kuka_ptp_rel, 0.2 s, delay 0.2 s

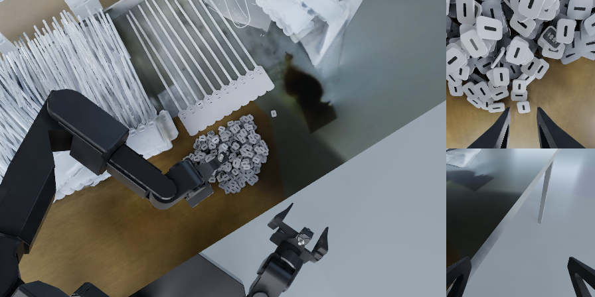R joints 5 4 -2 -106 -5 0 33, 439 -232 32, 93 0 -37, -1 -100 -1, 99. L joints 61 -20 -96 109 74 71 -70, 351 47 21, 6 -2 -100, -33 -94 0, 27. Camera 287 -83 1191, 15 10 -98, 57 -82 0

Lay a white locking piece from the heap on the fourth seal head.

L: PTP_REL {A1 0.08, A2 0.08, A3 -0.33, A4 -0.24, A5 0.57, A6 -0.10, A7 0.56}
L: GRIP(27.7)
